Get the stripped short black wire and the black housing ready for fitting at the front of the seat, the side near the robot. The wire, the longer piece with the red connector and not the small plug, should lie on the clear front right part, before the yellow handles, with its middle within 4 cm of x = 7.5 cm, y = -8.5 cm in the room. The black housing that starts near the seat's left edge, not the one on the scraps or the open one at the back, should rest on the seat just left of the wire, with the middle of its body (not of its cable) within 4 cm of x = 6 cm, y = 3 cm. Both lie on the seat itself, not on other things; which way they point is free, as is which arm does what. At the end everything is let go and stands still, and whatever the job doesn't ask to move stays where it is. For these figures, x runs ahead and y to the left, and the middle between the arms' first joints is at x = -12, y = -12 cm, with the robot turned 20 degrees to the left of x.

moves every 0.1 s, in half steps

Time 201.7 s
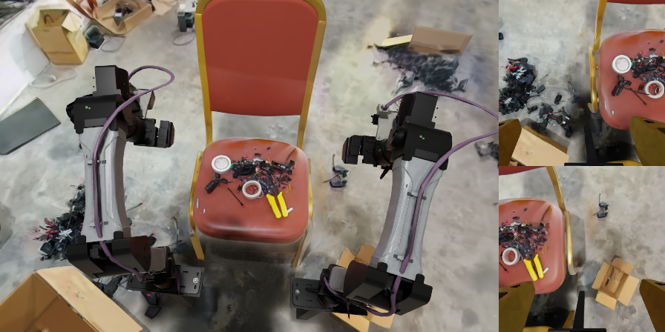C558 R576657358503587549599502489094 L438657372502588547600501493094

R476518496501496499500
R455536492503490497500
R412566485507478493492
R388578481513470490492
R372588483521460487474
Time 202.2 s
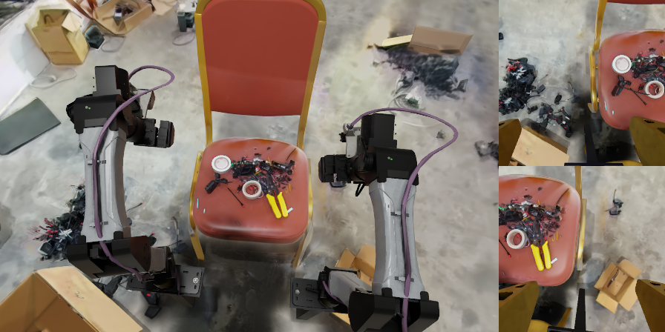C558 R556673352496588548599499512077 L438657372502588547600501493094

R373588491525456485478
R374590501529454484467
R371590507531452485478
R369590513532454487467
R366588515532456489478
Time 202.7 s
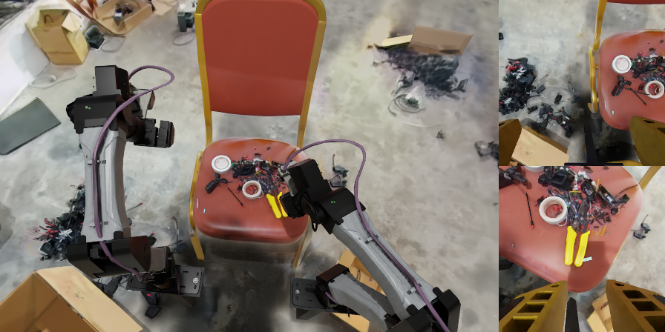C558 R531695346485585551587486548029 L438657372502588547600501493094

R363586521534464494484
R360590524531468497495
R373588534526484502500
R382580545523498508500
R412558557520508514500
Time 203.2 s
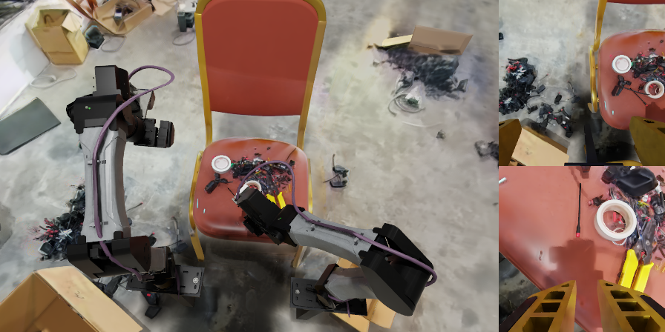C558 R506720347481583553572476565019 L438657372502588547600501493094

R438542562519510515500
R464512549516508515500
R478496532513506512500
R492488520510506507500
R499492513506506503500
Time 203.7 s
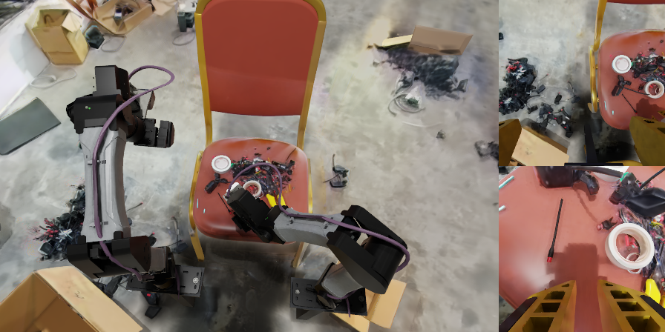C558 R499723352476578558575476562019 L438657372502588547600501493094

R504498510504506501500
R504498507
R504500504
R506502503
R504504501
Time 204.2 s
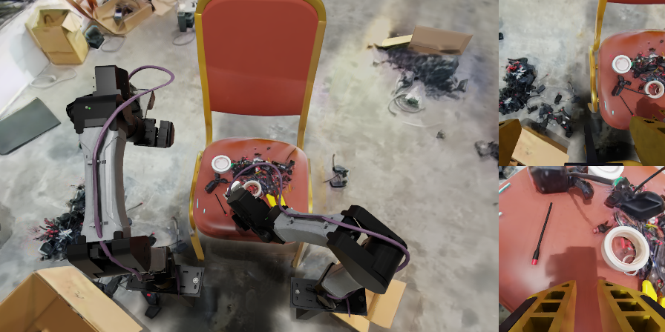C558 R500723353477577560576476560019 L438657372502588547600501493094

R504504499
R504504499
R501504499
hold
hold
